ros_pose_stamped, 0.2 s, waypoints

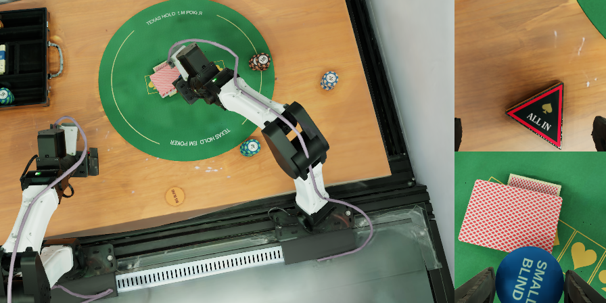R 408 -52 87, 45 30 -84, 55 -84 -1, 46. L 265 261 65, 46 -9 -88, -19 -98 0, 89. Camera -138 -54 1417, 25 -5 -97, -18 -98 0
right_pose: {position: {x: 0.4077, y: -0.0521, z: 0.0867}, orientation: {x: -0.919, y: -0.272, z: -0.272, w: 0.083}}
right_gripper: {position: 0.0456}
left_pose: {position: {x: 0.2652, y: 0.2614, z: 0.0651}, orientation: {x: 0.966, y: -0.090, z: 0.241, w: 0.025}}
left_gripper: {position: 0.0894}

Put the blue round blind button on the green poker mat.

right_pose: {position: {x: 0.4841, y: -0.0590, z: 0.0965}, orientation: {x: -0.912, y: -0.299, z: -0.268, w: 0.089}}
right_gripper: {position: 0.0345}
left_pose: {position: {x: 0.2620, y: 0.2603, z: 0.0482}, orientation: {x: 0.973, y: -0.104, z: 0.206, w: 0.022}}
